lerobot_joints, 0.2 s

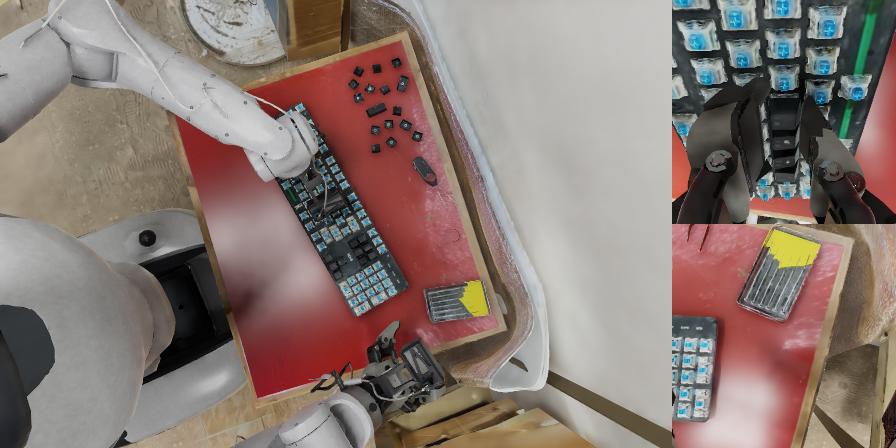R joints -89 -78 92 -126 -77 -3 64, 453 -243 177, 79 12 -60, 16 -99 2, 121. L joints 35 -57 -19 -91 44 -30 -79, 390 152 34, 6 1 -100, -99 -11 -6, 15. Camera 383 -48 1068, 3 7 -100, 92 -40 0
{"right_j1.pos": -89.3, "right_j2.pos": -78.1, "right_j3.pos": 92.1, "right_j4.pos": -126.1, "right_j5.pos": -76.6, "right_j6.pos": -3.4, "right_j7.pos": 64.5, "right_grip.pos": 100, "left_j1.pos": 35.2, "left_j2.pos": -57.4, "left_j3.pos": -19.3, "left_j4.pos": -91.1, "left_j5.pos": 44.0, "left_j6.pos": -29.8, "left_j7.pos": -78.9, "left_grip.pos": 13}

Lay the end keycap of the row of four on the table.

{"right_j1.pos": -89.3, "right_j2.pos": -78.1, "right_j3.pos": 92.1, "right_j4.pos": -126.1, "right_j5.pos": -76.6, "right_j6.pos": -3.4, "right_j7.pos": 64.5, "right_grip.pos": 100, "left_j1.pos": 34.8, "left_j2.pos": -57.3, "left_j3.pos": -19.5, "left_j4.pos": -91.5, "left_j5.pos": 43.4, "left_j6.pos": -29.8, "left_j7.pos": -79.6, "left_grip.pos": 2}
